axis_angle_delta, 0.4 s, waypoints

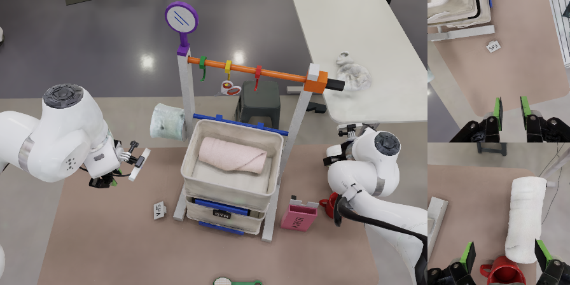R 597 -476 184, 38 0 -93, 10 -99 4, 86. L 412 255 445, 3 -2 -100, -96 26 -3, 30. Camera 3 -10 1233, 55 0 -84, -1 -100 0

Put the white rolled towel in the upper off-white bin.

right position: 2.3 -5.5 -8.1; rotation: 0.23 0.20 -0.95 10.6; gripper: 8.7
left gripper: 2.9
